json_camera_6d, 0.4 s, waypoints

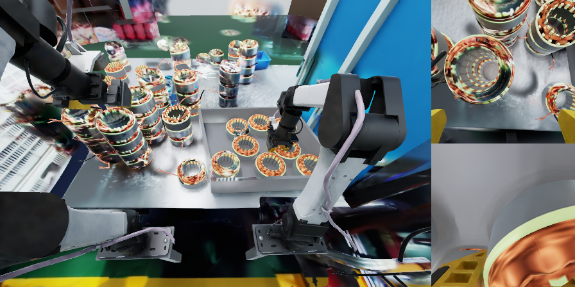R 250 28 649, -4 71 70, 100 3 3, 27. L -286 -103 403, -2 21 98, 100 -3 2, 94. Camera 567, 1 -64 -77
{"right": {"position": [0.250, 0.028, 0.649], "rotation": [-0.004, -0.701, 0.713, 0.999, 0.026, 0.031], "gripper": 0.027}, "left": {"position": [-0.286, -0.103, 0.403], "rotation": [-0.039, -0.978, 0.205, 0.999, -0.035, 0.025], "gripper": 0.094}}

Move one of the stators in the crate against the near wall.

{"right": {"position": [0.254, -0.004, 0.638], "rotation": [-0.002, -0.756, 0.655, 1.000, 0.011, 0.016], "gripper": 0.000}, "left": {"position": [-0.286, -0.103, 0.403], "rotation": [-0.039, -0.978, 0.205, 0.999, -0.034, 0.025], "gripper": 0.094}}
